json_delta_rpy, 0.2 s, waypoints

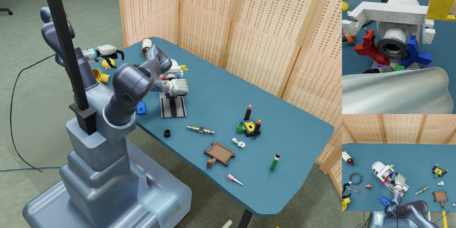R 458 40 76, 41 71 -57, 86 -50 0, 17, tips -9 94 114, -27 110 146, -30 77 98, -43 78 81, -58 81 72. L 339 373 128, 37 -45 -82, 93 13 35, 58, tips -2 83 129, 14 128 150, 17 78 90, 32 83 76, 51 85 69. Camera -399 -758 994, 52 50 -69, 70 -71 1

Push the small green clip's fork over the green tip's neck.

{"right": {"position": {"x": 3.9, "y": 4.7, "z": 1.5}, "rotation": {"roll": -0.4, "pitch": -0.4, "yaw": -0.8}, "grip": 0.00, "thumb": {"thumb_x": 0.0, "thumb_y": 0.0, "thumb_z": 0.1}, "index": {"index_x": 0.0, "index_y": -0.2, "index_z": -0.1}, "ring": {"ring_x": -0.1, "ring_y": 0.0, "ring_z": 0.2}}, "left": {"position": {"x": 0.1, "y": -0.8, "z": 0.3}, "rotation": {"roll": 0.0, "pitch": 0.2, "yaw": 0.0}, "grip": 0.63, "thumb": {"thumb_x": -0.2, "thumb_y": 1.5, "thumb_z": -1.8}, "index": {"index_x": 0.1, "index_y": -0.7, "index_z": -0.1}}}
